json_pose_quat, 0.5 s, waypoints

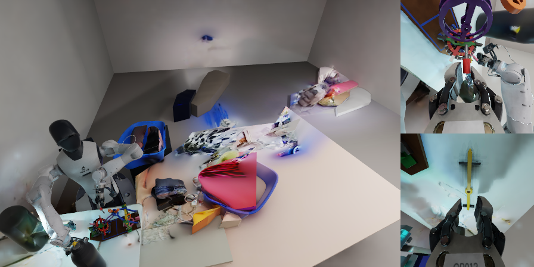R 538 -226 104, -2 1 -100, 87 -50 -3, 31. L 406 19 263, 63 -33 -70, 60 -36 71, 17. Camera 1532 217 1658, -66 42 -62, 53 85 0
{"right": {"position": [0.538, -0.226, 0.104], "rotation": [0.011, -0.866, -0.500, 0.007], "gripper": 0.031}, "left": {"position": [0.406, 0.019, 0.263], "rotation": [0.326, 0.799, 0.462, 0.206], "gripper": 0.017}}

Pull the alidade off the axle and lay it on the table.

{"right": {"position": [0.555, -0.256, 0.175], "rotation": [-0.149, -0.770, -0.621, 0.002], "gripper": 0.032}, "left": {"rotation": [0.326, 0.798, 0.463, 0.205], "gripper": 0.000}}
